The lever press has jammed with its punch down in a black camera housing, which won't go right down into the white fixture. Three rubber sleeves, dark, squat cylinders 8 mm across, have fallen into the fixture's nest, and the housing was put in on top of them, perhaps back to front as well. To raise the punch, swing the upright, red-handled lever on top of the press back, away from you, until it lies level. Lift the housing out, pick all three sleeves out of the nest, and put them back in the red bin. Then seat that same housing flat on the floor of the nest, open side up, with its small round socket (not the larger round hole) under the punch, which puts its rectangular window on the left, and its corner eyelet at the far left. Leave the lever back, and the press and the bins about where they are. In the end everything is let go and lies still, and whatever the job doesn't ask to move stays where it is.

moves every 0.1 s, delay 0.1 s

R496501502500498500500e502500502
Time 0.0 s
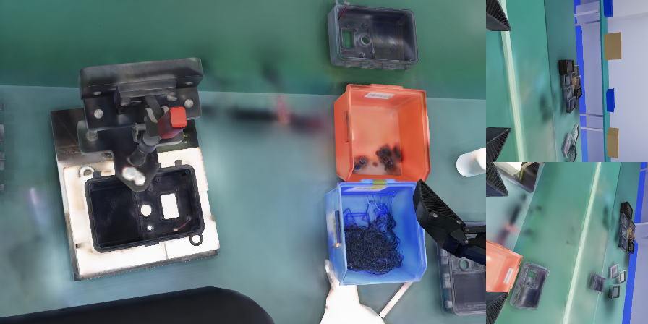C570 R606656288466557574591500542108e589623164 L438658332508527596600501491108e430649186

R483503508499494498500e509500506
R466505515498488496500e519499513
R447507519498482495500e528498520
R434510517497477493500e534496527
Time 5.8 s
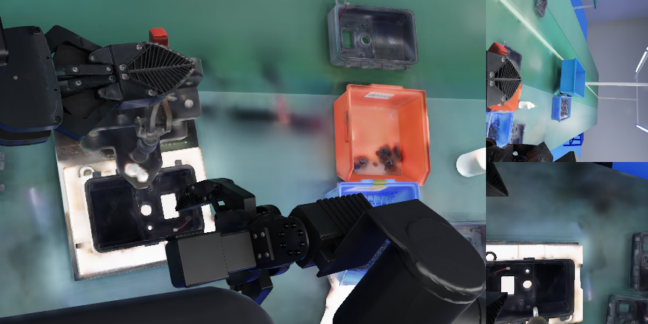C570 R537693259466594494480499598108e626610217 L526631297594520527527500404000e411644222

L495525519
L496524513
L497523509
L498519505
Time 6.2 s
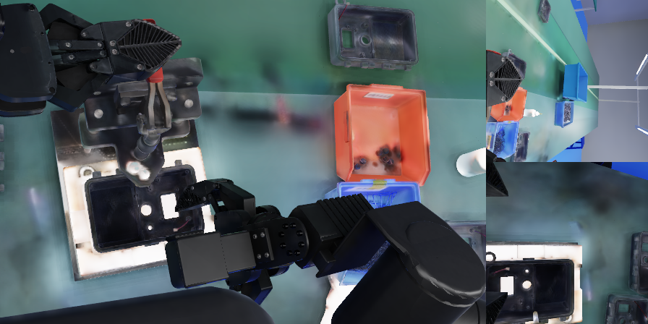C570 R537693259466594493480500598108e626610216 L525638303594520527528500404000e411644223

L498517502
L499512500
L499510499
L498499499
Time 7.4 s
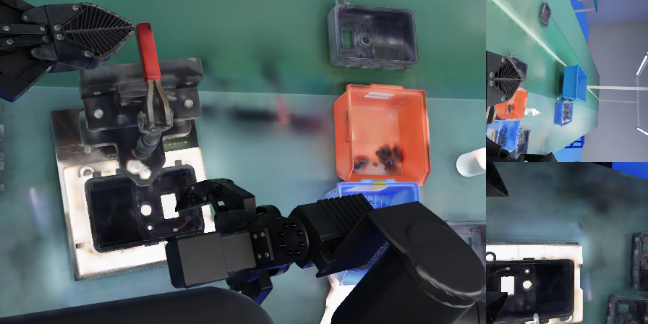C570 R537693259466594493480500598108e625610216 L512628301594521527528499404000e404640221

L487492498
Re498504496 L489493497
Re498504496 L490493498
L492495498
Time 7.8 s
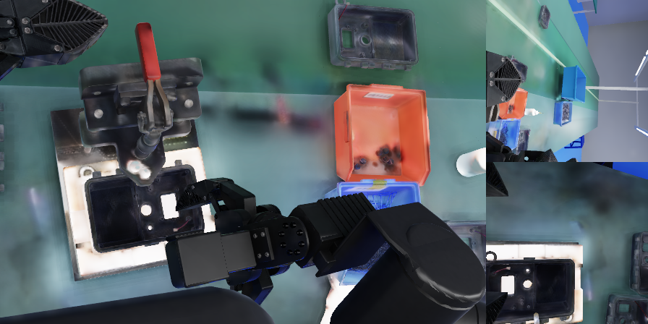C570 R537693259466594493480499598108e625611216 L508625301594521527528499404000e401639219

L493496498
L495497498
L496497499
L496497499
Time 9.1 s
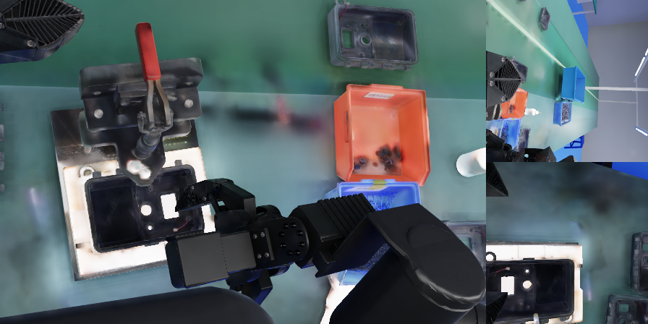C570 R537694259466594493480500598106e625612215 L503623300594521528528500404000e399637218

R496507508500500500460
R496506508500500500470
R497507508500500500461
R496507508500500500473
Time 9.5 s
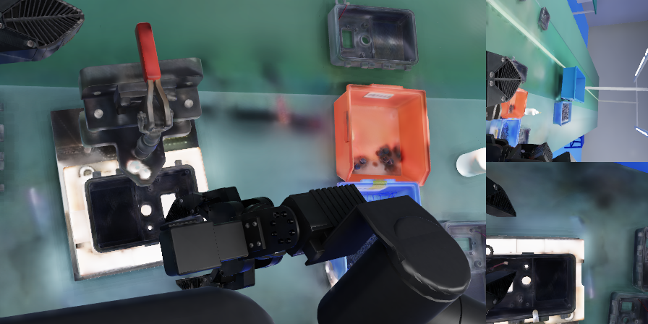C570 R536697262466594493480500598061e623616216 L503623300594521528528500404000e399637218

R497507506500500500461
R498506505500500500472
R499506503500500500461
R499505501500500500472
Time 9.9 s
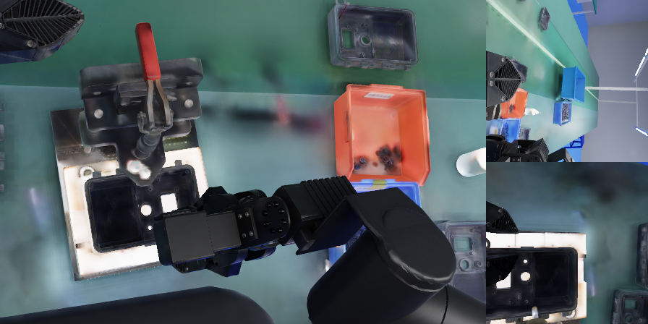C570 R536699264466594493480501598021e621618217 L503623300594521528528500404000e399637218

R499503500500500500485
hold
R500498500
R500494500
R500492500
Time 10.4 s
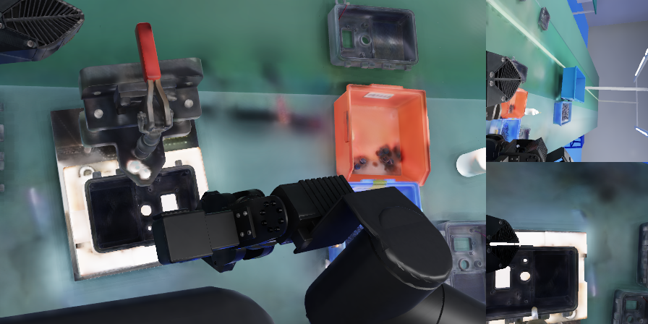C570 R536699264467594492480501598004e621618217 L503623300594521528528500404000e399637218

R499491499
R499489500494500498497
R498487502487500497497
R497489501487500498497
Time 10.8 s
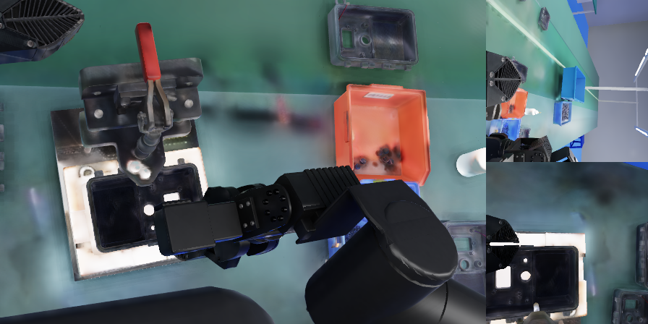C570 R536695264469594484480510598004e620620220 L503623300594521528528500404000e399637218

R498493499491500498497
R500495501494500498497
R499495499493500498497
R500496496496500499497
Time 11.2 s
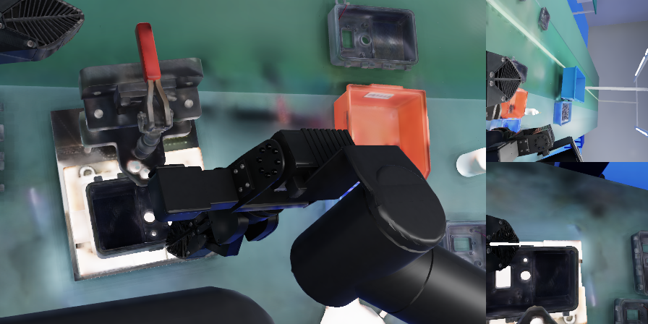C570 R536693263471592473481522596004e617622225 L503623300594521528528500404000e399637218

R501497493
R503498488
R503498486
R503497485501500501497
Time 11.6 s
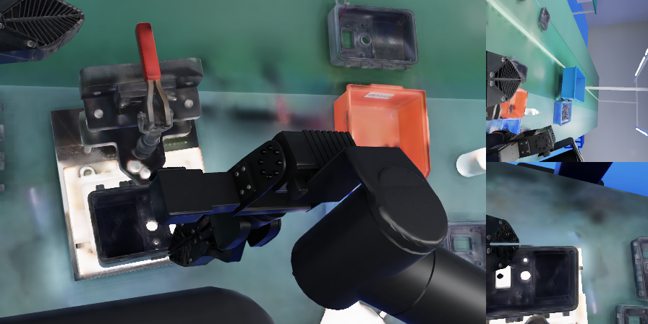C570 R537692259471591471481524595004e618621224 L503623300594521528528500404000e399637218

R503497485502500501497
R503497483503500501497
R503496483503500501497
R505495483
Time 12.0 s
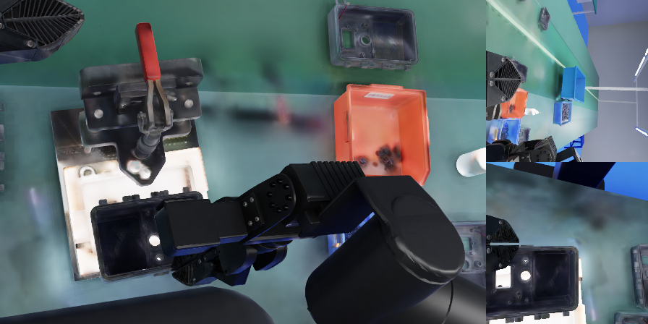C570 R538692255470592475481520596004e621618220 L503623300594521528528500404000e399637218

R506495486
R507496487
R507496487
R507496486
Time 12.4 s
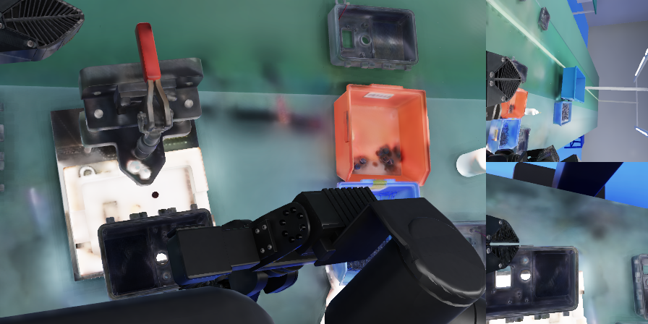C570 R540690249470592476481519596004e625611216 L503623300594521528528500404000e399637218

R507497487
R507498487
R508499487
R508499486
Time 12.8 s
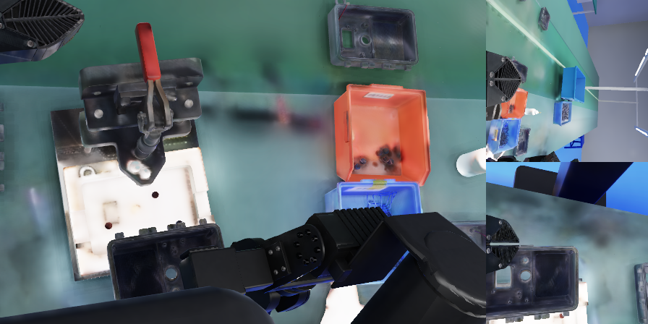C570 R543689245470592476481519596004e627606214 L503623300594521528528500404000e399637218

R508500486
R508501486
R508501486
R509502486
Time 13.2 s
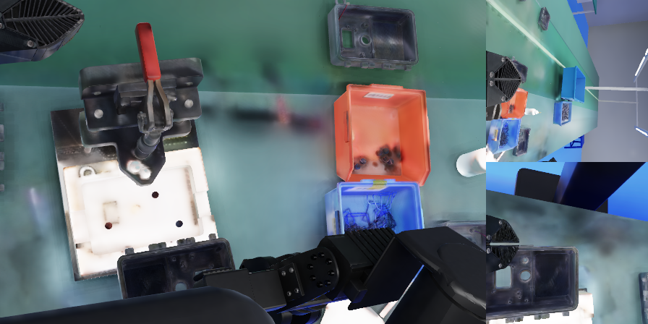C570 R546690240470592476481519596004e630599210 L503623300594521528528500404000e399637218

R508503486
R508504487500502500497
R509505488500505499497
R509506488501509499497
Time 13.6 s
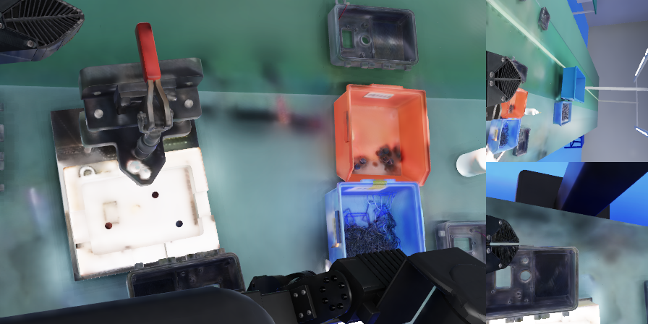C570 R550692235470593477484518597004e629595202 L503623300594521528528500404000e399637218

R507505489502513500497e491496454
R506505487502516500497e487495449
R507506488502518500497
R507506489502518500497
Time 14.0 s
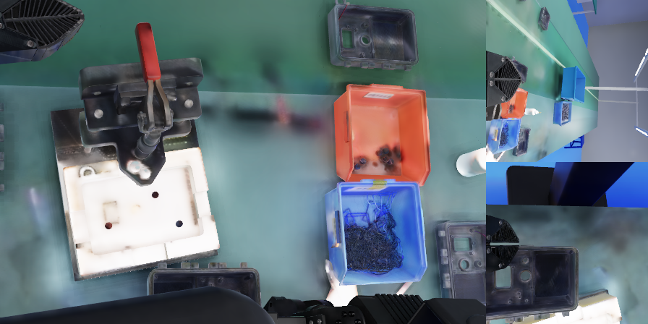C570 R553694232467594487502514599004e625593187 L503623300594521528528500404000e399637218

R507507490502518499497
R507508490502518499497
R506508490502518499497
R507509491502518499497
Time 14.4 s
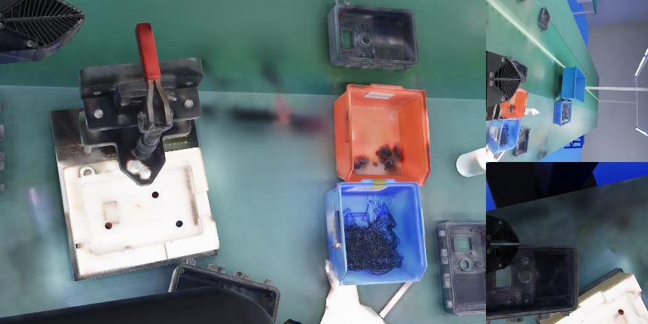C570 R556697229467594501530509595004e616589169 L503623300594521528528500404000e399637218

R506510492503518500497e470494463
R506511492503518500497e468495465
R507511492502518499497
R505511493502518499497
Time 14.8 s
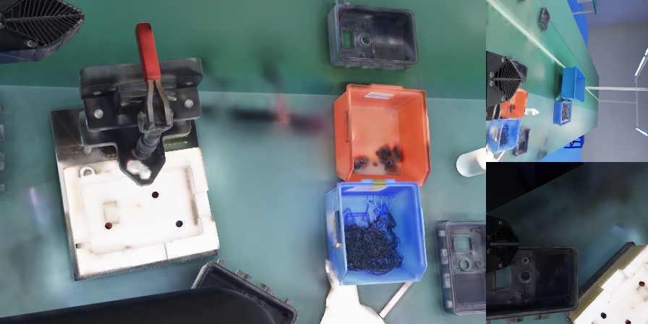C570 R559702227471595514553504585004e604587157 L503623300594521528528500404000e399637218

R504511494503518500497
R504511494502516500497
R506512495502514500497
R504512497502510500497
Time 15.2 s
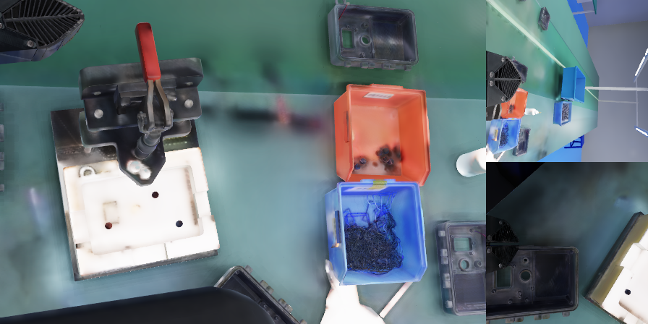C570 R561706225475594523569501572004e594587150 L503623300594521528528500404000e399637218

R505513498501507500497
R501509501500503500497
R500506502
R498503503501500501518
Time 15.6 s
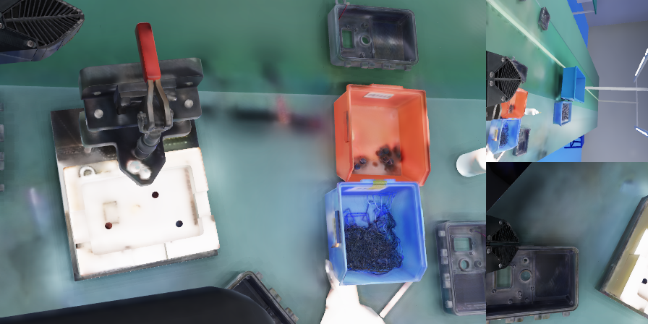C570 R563710224478594525575500566004e590588148 L503623300594521528528500404000e399637218

R498502502501500501518e507501504
R499495502500500500514e508495504
R499489501500499500506
R497485503
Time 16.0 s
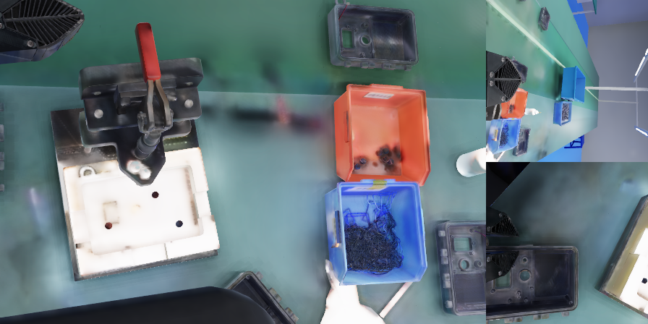C570 R563709224477594526575500566020e592588149 L503623300594521528528500404000e399637218

R497486502
R497486504
R497486504
R497486504
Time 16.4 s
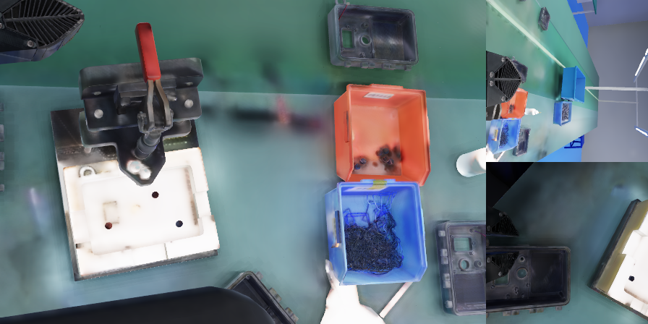C570 R562703225477594525575500566020e592584148 L503623300594521528528500404000e399637218

R497486504
R497486504
R497485504
R498491503
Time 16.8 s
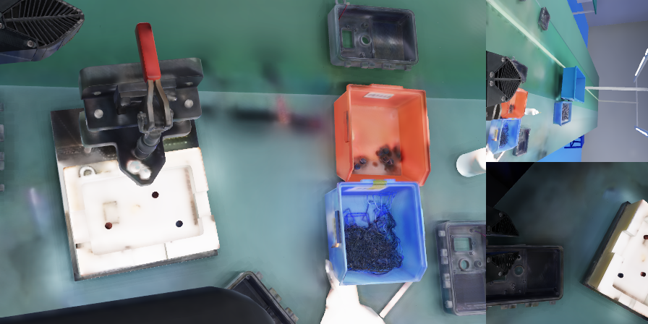C570 R561699226477594525575500566020e591582148 L503623300594521528528500404000e399637218

R499497501
R500499501
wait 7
R496500503501501501500e501503501
R487501513503501504500e506512504
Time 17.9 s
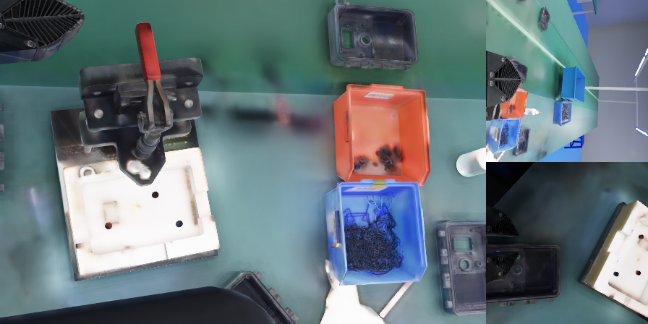C570 R561697227477594526575500566020e592583149 L503623300594521528528500404000e399637218

R474503527506501507500e513525510
R464503539509502509500e519536517
R456501545510502512500e523542524
R454499548510501513500e526545532
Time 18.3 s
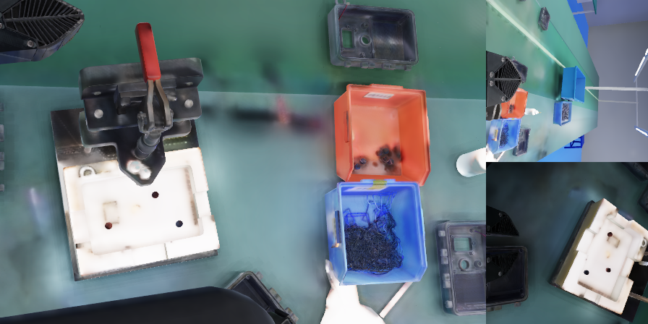C570 R550698239468588535577502563020e597591153 L503623300594521528528500404000e399637218

R456497550510501511500e527546540
R460496548509500509500e527544548
R466497544507500507500e526538554
R477498541505500504500e524531556
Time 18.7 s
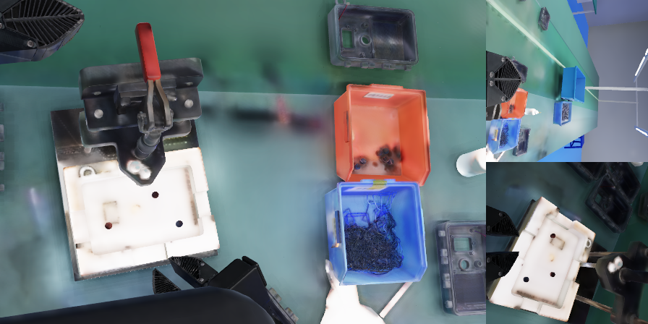C570 R532697259457577547579507561020e609608171 L503623300594521528528500404000e399637218

R486500538504499501500e521522556
R496502534504500498500e518514553
R503503530503501496500e515507548
R507502525502501495500e512503540
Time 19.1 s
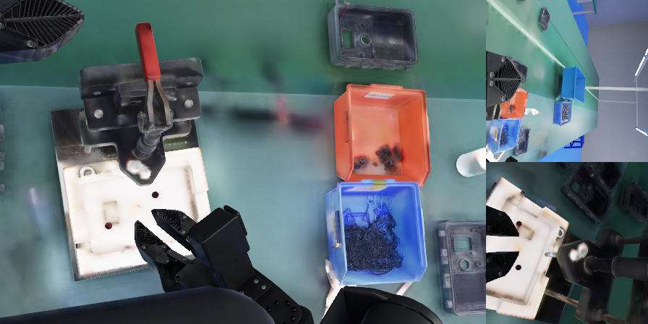C570 R530697272458575551580504560020e617616190 L503623300594521528528500404000e399637218

R509502520501500496500e509500530
R507502513501500497500e505499518
R505501507e502499508
R501501502
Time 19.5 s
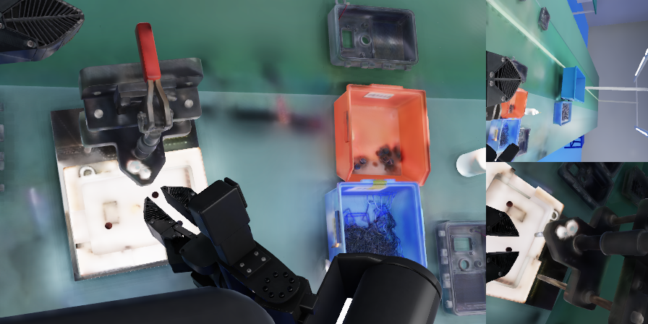C570 R532697277462577552580500560020e620616199 L503623300594521528528500404000e399637218

hold
hold
R502501501
R502501501
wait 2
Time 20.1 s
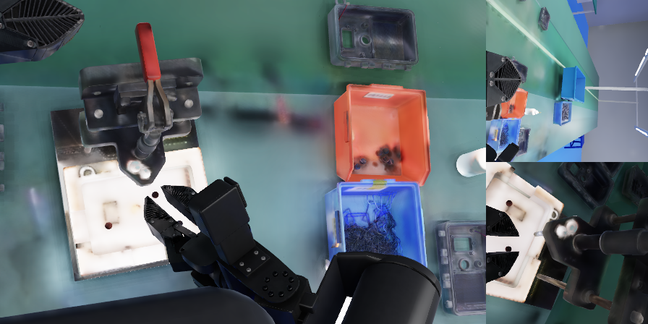C570 R533698277462577552580500560020e620616200 L503623300594521528528500404000e399637218

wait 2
R498504503
R496508505
R495510506
R495510507
R496511505
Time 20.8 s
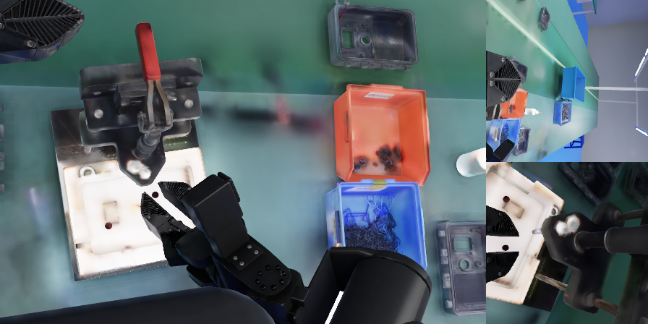C570 R532702280462577552580500559020e618619200 L503623300594521528528500404000e399637218

R497512503
R498509500
R498506500
R498503500
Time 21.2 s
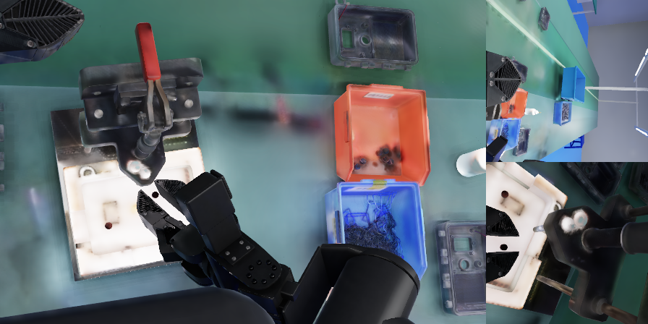C570 R531705280462577552580500559020e617622200 L503623300594521528528500404000e399637218

hold
hold
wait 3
R500501500
hold
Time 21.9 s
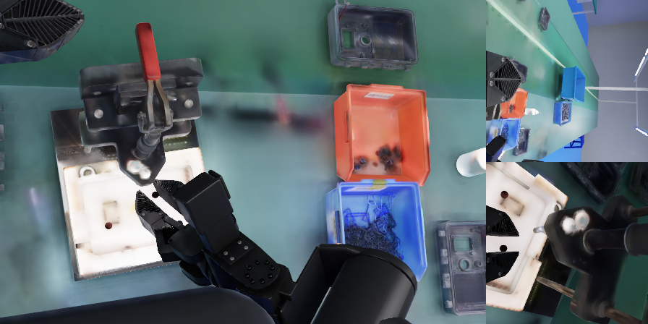C570 R531706280462577552580500559020e616622200 L503623300594521528528500404000e399637218

R500501500500500500479
R500500500500500500479
R500501500500500500487
R501501500500500500495
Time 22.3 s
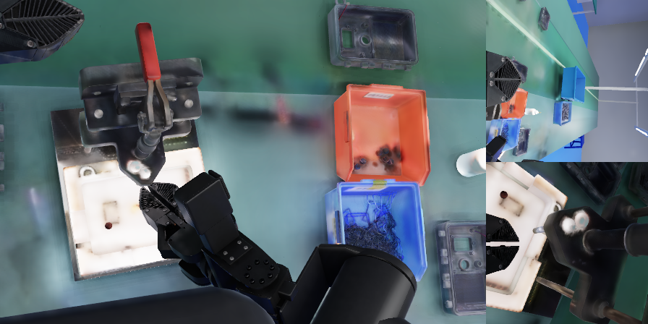C570 R531706280462576552580500559006e616622200 L503623300594521528528500404000e399637218

R501495500500500500495
R501489500500500500495
R501486501
R504488501
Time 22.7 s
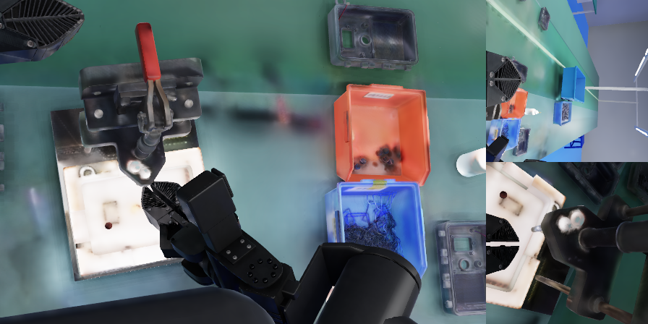C570 R531703281462576552580500559006e618621201 L503623300594521528528500404000e399637218

R506490501
R505490501
R505489501
R505489501
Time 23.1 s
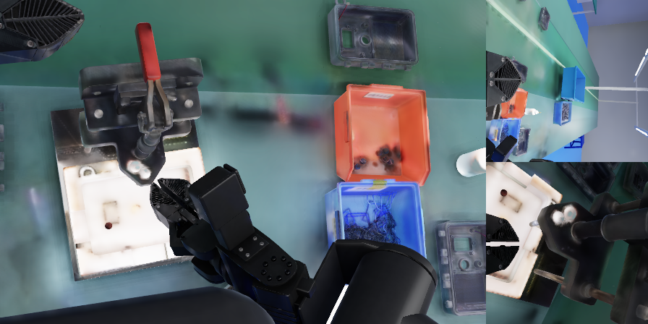C570 R534699281462577552580500559006e620618201 L503623300594521528528500404000e399637218

R503493501
R500497500
R499498499
R499498499
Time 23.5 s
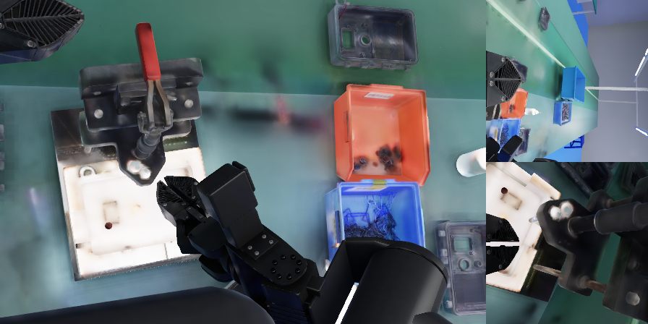C570 R535698281462577552580500559006e621616201 L503623300594521528528500404000e399637218

R499498500
R498499500
hold
R503499506500502500495e498503499
R516499523502506498495e495507497
R535498545504513496495e491513495
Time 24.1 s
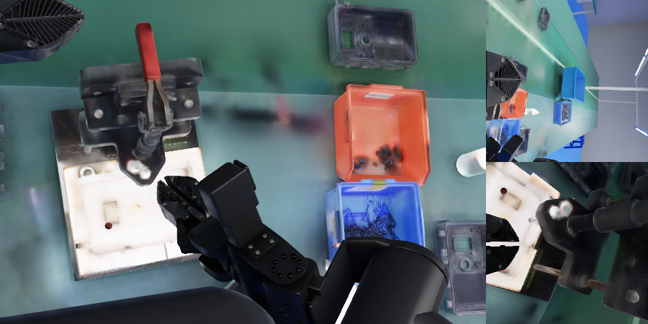C570 R536698283463577553582500558006e620617201 L503623300594521528528500404000e399637218

R555497562505519496495e487518493
R572493569506524496495e483521491
R588491566505528497495e479523490
R598491554503531499495e476525491
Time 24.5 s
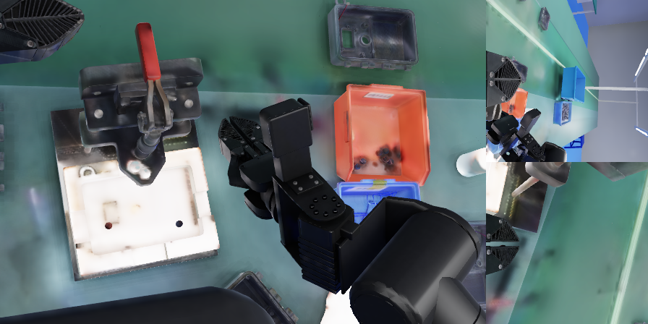C570 R564696307487574566596492528006e613625198 L503623300594521528528500404000e399637218

R603492538501532501495e475524491
R599495520500532503495e475522493
R590499505499530505495e476519493
R573503494498525506495e478516495
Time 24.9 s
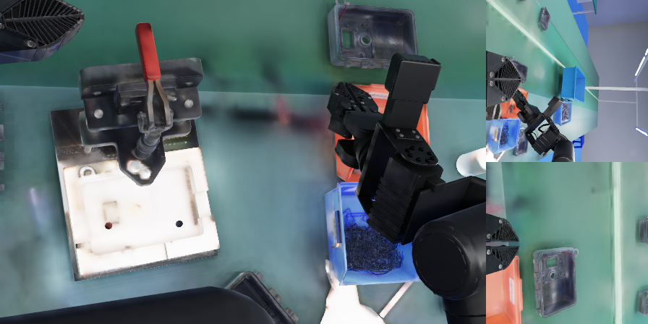C570 R603694315513575565599495485006e604633194 L503623300594521528528500404000e399637218

R555504490499519505495e483512496
R533503492499511504495e489507497
R513503495499504502495e495503499
R503500500
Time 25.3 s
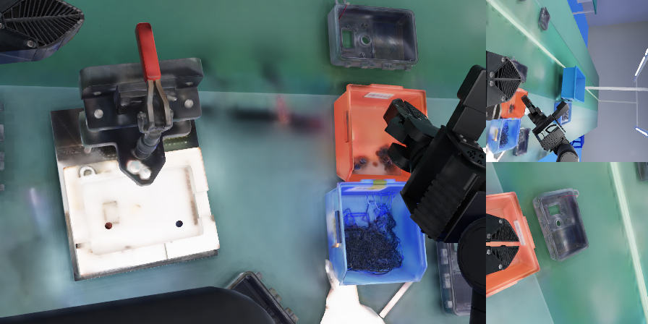C570 R618695311521577561595499469006e599637193 L503623300594521528528500404000e399637218

hold
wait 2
R499506500
R499512499
R498516498
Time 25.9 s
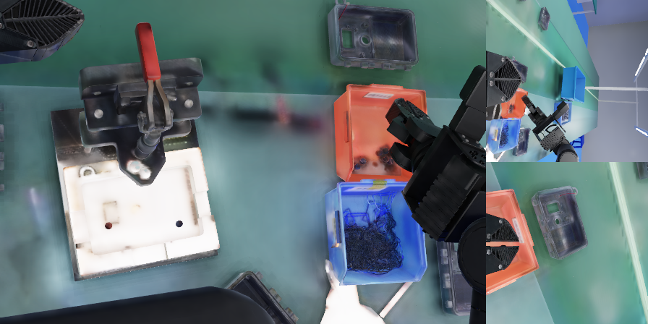C570 R618697312521576561595500468006e599637193 L503623300594521528528500404000e399637218

R498517497
R498517497
R498517497
R498517497
